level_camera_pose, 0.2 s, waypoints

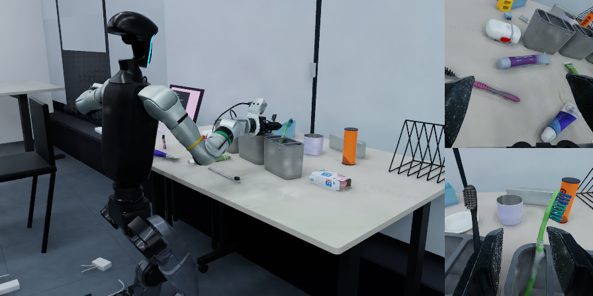R 178 300 1374, 80 11 60, 60 -1 -80, 39. L -322 287 1663, 91 35 22, 35 -39 -85, 82. Camera 450, 0 27 96, 100 1 0
R544575593580511560560499420039 L419572666591535522535461415082

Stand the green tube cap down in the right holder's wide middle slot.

R541575591580511559559500420040
